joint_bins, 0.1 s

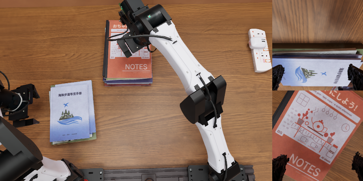R joints 31 138 142 -77 2 -1, 462 20 167, 31 14 -94, 52 -85 5, 89. L joints 36 99 71 -69 12 -58, 241 386 101, 2 -24 -97, 99 10 0, 89. Camera 32 35 897, 32 -1 -95, -3 -100 0

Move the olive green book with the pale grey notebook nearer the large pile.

128 128 128 128 128 128 255 128 128 128 128 128 128 255
